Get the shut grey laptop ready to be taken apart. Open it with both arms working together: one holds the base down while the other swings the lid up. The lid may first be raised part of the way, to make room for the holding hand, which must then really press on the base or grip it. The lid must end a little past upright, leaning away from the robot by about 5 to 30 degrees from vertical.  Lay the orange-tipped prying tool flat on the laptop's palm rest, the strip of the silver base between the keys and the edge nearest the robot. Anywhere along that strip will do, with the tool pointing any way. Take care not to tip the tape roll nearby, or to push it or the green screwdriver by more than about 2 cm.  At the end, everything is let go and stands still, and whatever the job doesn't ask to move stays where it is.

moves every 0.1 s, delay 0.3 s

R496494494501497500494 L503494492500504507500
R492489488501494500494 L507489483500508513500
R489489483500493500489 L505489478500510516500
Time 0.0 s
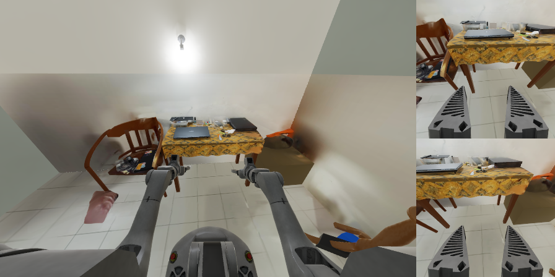C530 R563661415499565576600501501119e559604266 L455659417496560580600500505119e444603267 E500530

R489489483500492500493 L504490477500510517500
R489489483501492500490 L503489477501510517500
R490489482501492500493 L504489478501510516500
R488490481500492501490 L504489478500510516500
R488490482500493500494 L504488478500510517500
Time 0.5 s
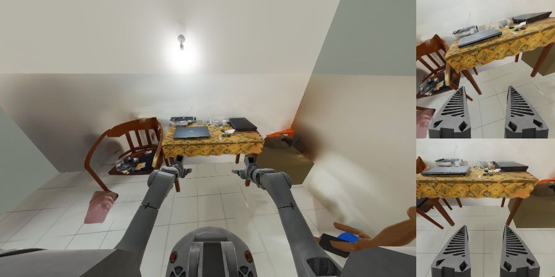C530 R560655409491563577599500511104e564605262 L459652409494558581597523491119e438603264 E500530

R489489483501493500490 L503488479500510517500
R488489482501492501493 L503488479500509517500
R490489482501492500490 L502486480501509517500
R493489483501493500493 L503484482501510516500
R492489483500493500490 L503484482501510517500
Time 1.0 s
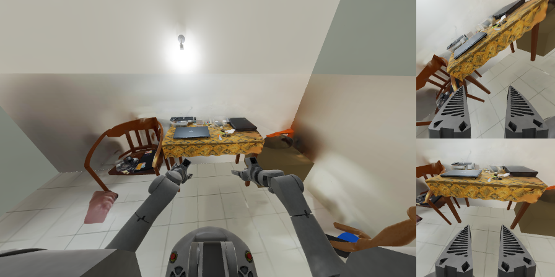C530 R554648401481562576597500524086e571606255 L464646398492556583583550474119e427599263 E500530

R492489483500493500493 L502483483502510517500e493495505
R492487484501493500490 L502483483502509516500e504504494
R492488483501493500493 L509488477500510517500
R492488483501493500490 L512489474499512517500
R492488483501493500493 L509487475500511518500
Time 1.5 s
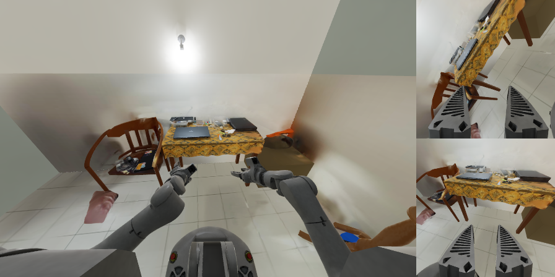C530 R549642393470560574593500537068e579606250 L466638389491552585559572463119e419595267 E500530

R492487484501493500490 L505486480501510517500e494496504
R491487484501493501493 L506488482500510516500
R491486484501492501490 L507488481500510516500
R490486485501492500493 L507486482501510516500e498504481
R495491491501496500500 L505493489500506510500e501506480
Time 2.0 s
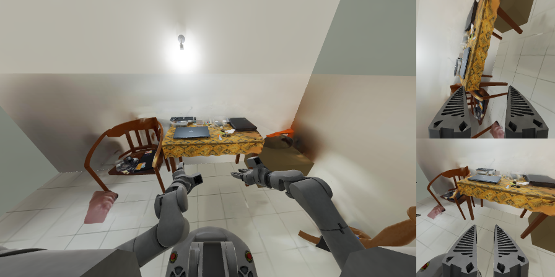C530 R545635384461559571588499548050e586605246 L472631377492549587528585455119e419595266 E500530

R499497497 L505506491498502503500
R499499499 L501503498
R499498500
R499498500
R499498500
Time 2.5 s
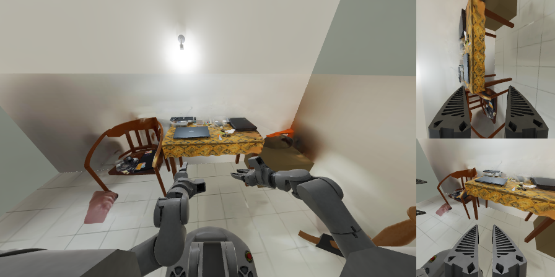C530 R542632380456558568584499555042e590604244 L474626372492547588508588453119e418595263 E500530

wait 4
B505501500
B510502501
B514503500
B519503500
B521504500
B522505500
B522505500
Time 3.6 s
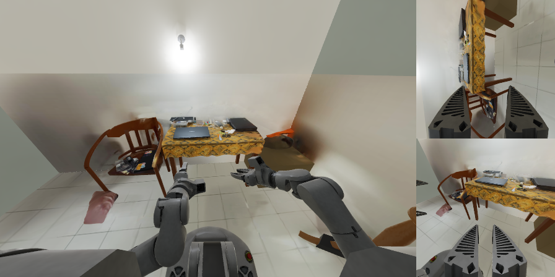C530 R542631380455558568584499555042e590604244 L474627372492547588508588453119e418595263 E500530

B522505500
B522505500
B522505500
B522505500
B522505500
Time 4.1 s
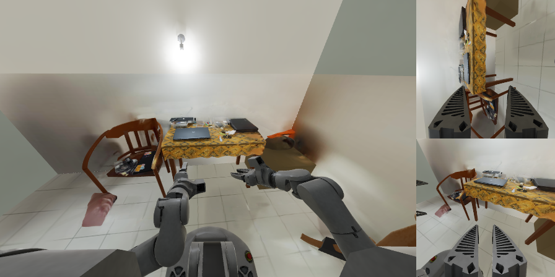C530 R542631380455558568584499555042e590604244 L474627372492547588508588453119e418595263 E500530

B522505500
B522505500
B522505500
B522506500
B523506500
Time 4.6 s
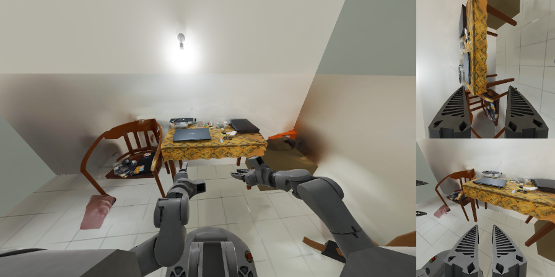C530 R542631380455558568584499555042e590604244 L474627372492547588508588453119e418595263 E500530

B523506500
B523505500
B522505500
B522505500
B522505500
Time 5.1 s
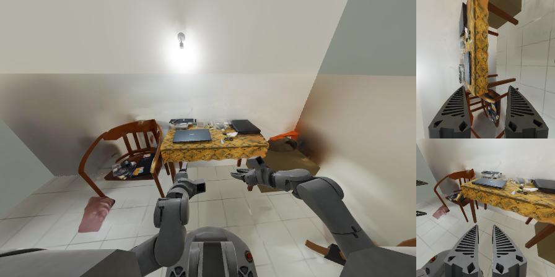C530 R542631380455558568584499555042e590604244 L474627372492547588508588453119e418595263 E500530

B522505500
B522505500
B522505500
B522505500
B522505500
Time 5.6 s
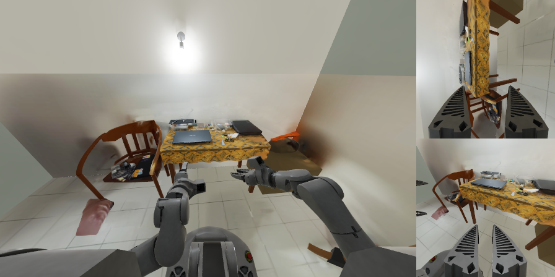C530 R542631380455558568584499555042e590604244 L474627372492547588508588453119e418595263 E500530

B522505500
B522505500
B523506500
B523506500
B523506500
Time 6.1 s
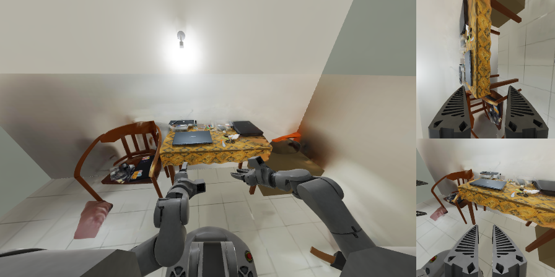C530 R542631380455558568584499555042e590604244 L474627372492547588508588453119e418595263 E500530

B522505500
B522505500
B522505500
B522505500
B522505500
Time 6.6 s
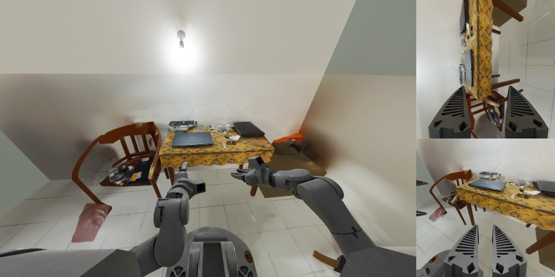C530 R542631380455558568584499555042e590604244 L474627372492547588508588453119e418595263 E500530

B522505500
B522505500
B522505500
B522505500
B522505500
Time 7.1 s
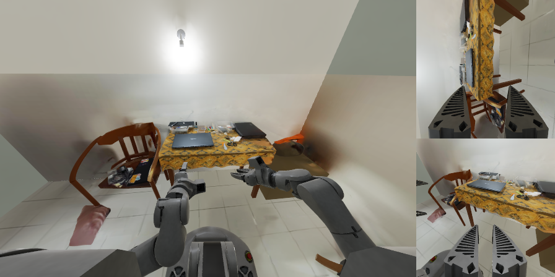C530 R542631380455558568584499555042e590604244 L474627372492547588508588453119e418595263 E500530

B523506500
B523506500
B523506500
B522505500
B522505500
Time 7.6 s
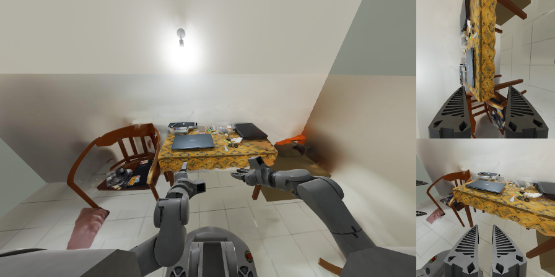C530 R542631380455558568584499555042e590604244 L474627372492547588508588453119e418595263 E500530

B522505500
B522505500
B522505500
B522505500
B522505500
